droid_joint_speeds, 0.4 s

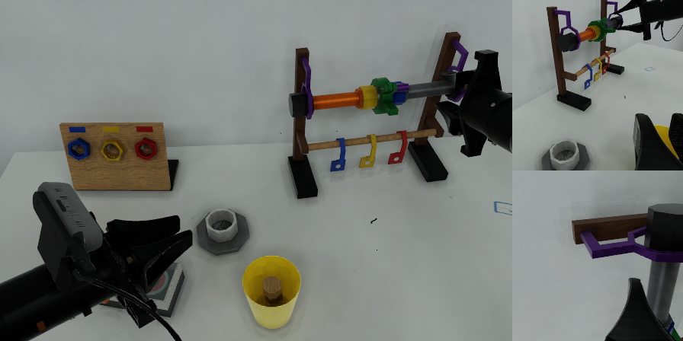R joints 3 111 -64 -20 -24 104, 543 -246 191, 93 20 -31, -31 -5 -95, 39. L joints 2 81 -21 64 -64 -33, 288 133 202, 61 -78 -17, -79 -61 0, 19. Camera 10 33 579, 70 2 -71, -1 -100 -4

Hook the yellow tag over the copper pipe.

[0.27, 0.35, 0.21, 0.63, -0.36, -1.84, 0.60, 0.00, 0.00, 0.00, 0.00, 0.00, 0.00, 0.80]
